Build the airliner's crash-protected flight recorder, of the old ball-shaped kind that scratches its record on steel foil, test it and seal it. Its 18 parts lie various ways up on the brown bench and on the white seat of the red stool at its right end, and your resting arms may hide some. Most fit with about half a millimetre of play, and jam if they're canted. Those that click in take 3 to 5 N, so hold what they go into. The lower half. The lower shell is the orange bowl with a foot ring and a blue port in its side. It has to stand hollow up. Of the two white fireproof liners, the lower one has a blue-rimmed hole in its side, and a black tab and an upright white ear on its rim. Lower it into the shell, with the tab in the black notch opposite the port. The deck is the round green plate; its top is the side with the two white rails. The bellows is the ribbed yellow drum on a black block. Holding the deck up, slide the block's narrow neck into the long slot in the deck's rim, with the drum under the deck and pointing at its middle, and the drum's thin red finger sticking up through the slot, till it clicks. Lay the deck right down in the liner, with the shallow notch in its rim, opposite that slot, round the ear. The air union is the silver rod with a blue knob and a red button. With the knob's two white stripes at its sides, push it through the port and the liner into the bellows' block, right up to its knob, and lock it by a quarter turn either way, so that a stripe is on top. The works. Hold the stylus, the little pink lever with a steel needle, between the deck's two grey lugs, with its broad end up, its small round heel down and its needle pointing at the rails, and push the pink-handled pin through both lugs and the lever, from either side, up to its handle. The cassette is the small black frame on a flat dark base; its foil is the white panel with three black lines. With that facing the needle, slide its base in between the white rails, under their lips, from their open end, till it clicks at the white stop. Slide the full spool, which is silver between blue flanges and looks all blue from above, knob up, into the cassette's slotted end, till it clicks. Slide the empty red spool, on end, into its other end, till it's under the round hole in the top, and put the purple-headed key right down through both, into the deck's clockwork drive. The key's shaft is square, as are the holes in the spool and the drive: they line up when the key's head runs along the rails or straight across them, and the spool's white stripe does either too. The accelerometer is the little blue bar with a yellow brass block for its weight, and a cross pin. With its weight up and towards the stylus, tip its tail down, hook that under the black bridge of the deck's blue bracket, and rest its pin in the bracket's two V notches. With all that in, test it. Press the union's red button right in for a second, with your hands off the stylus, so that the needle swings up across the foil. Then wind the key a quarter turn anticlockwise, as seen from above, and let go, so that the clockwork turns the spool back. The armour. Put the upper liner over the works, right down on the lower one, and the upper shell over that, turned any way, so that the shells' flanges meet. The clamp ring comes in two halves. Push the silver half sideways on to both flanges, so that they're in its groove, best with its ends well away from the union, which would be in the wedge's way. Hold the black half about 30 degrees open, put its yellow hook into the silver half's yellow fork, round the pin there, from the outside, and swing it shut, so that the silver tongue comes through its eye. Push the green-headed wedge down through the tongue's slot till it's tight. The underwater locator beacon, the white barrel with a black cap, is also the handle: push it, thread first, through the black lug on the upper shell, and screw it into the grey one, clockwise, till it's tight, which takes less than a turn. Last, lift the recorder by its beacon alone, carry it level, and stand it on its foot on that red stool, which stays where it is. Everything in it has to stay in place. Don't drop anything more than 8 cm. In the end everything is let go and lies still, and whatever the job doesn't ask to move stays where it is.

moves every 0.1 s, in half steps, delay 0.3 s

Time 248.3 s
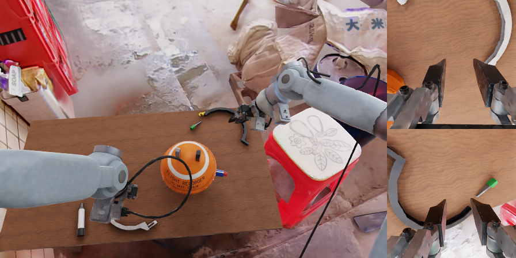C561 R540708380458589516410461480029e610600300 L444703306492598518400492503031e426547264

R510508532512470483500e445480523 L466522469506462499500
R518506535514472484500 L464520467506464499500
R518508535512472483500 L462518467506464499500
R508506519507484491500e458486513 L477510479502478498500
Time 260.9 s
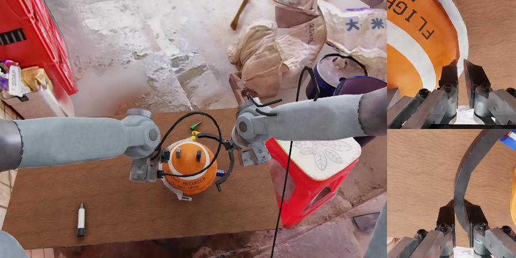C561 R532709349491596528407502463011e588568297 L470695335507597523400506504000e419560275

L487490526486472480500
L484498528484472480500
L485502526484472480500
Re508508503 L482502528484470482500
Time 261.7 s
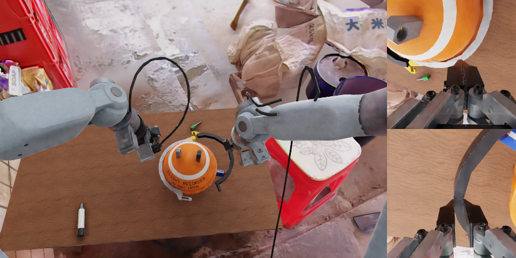C561 R532709349491596528407502463011e589569297 L470691341531595509412532465000e410565272

L479504525480474485500
L479504523478474485500e476546513
L481510524478474485500e470556514
L487514523478474483500
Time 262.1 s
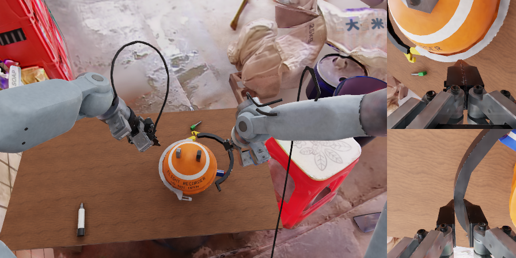C561 R532708349491596528407502463011e589569297 L468691344543590502426536444000e408571276

L494540515480480485500
L493564509481484488500
L494560501485488492500e478572515
L494548499489492494500e473568507
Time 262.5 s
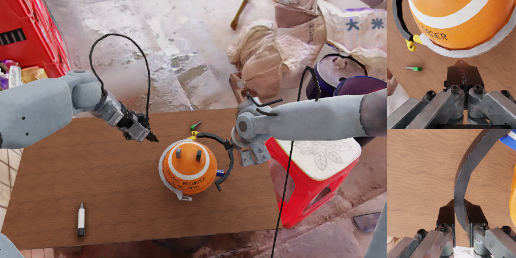C561 R532708349491596528407502463011e589569297 L467695348554584497442535426000e405581279

L502536502493494493500
L500538498495496495500
L498532500494498497500
L498522498e484540498
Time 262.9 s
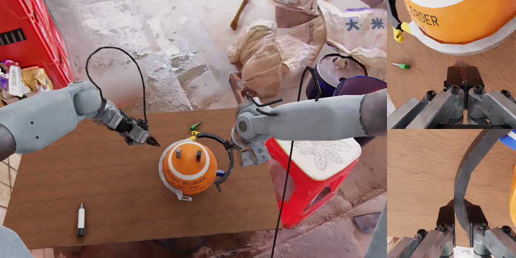C561 R532708349491596528407502463011e589569297 L468705347560580493449531420000e402592282

L501514496498498500500e477536489
L507506495
L509506491
L507506491
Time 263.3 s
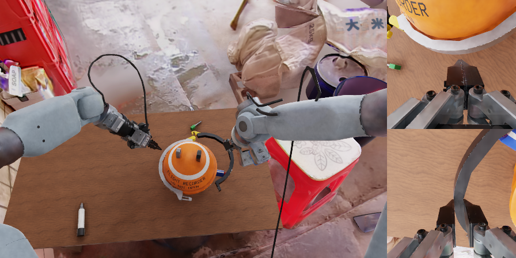C561 R532708349491596528407502463011e589569297 L468710347561579492451530418000e401598283

L503506492e487522492
L505504493e483524490
L509500491
L505500493
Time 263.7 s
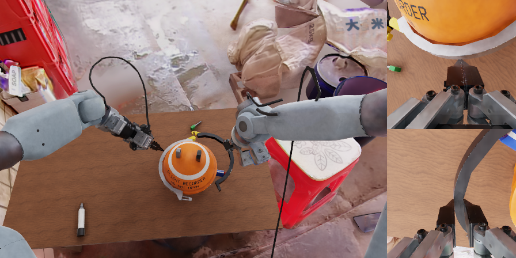C561 R532708349491596528407502463011e589569297 L470711346561579492451530418000e399600282

L501502492
L501502492e496508498
L501500492
L501500492
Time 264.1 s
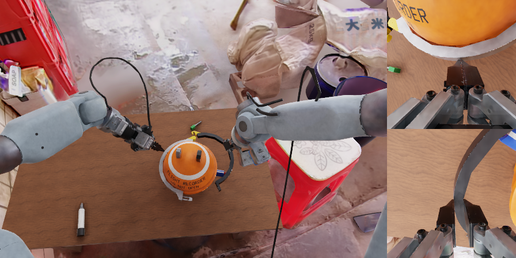C561 R532708349491596528407502463011e589569297 L471711346561579493452530418000e398603281

L501502492
L501500494
L501500496
hold
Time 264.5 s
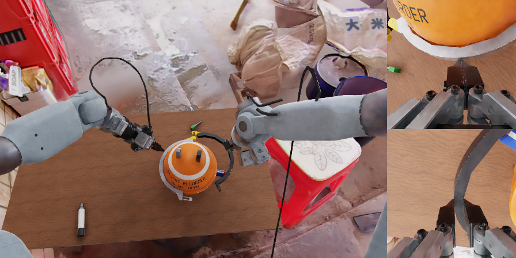C561 R532708349491596528407502463011e589569297 L471711345561579493452530418000e397603281

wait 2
R499498494500496500490
R498496486500492500490
R496496481
R498498484
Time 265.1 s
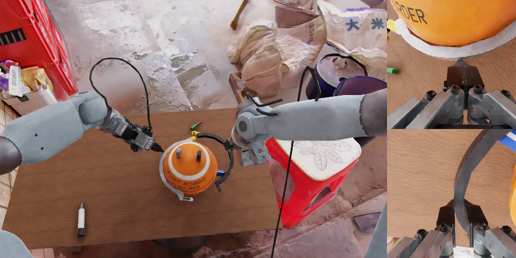C561 R532708349491596528408502462011e589569297 L471711345561579492451530418000e397603281

R500500488
R498500486
R500500486
R502502484
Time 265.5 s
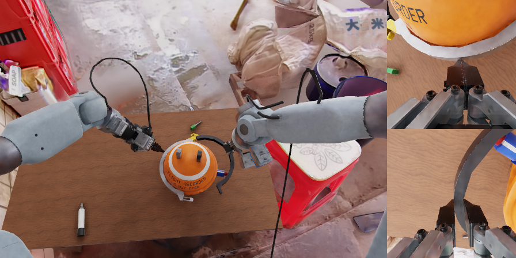C561 R531708347490596528409502460011e590568296 L471711345561579492451530418000e397603281

R504502486
R504500488
R504500488
R504500488
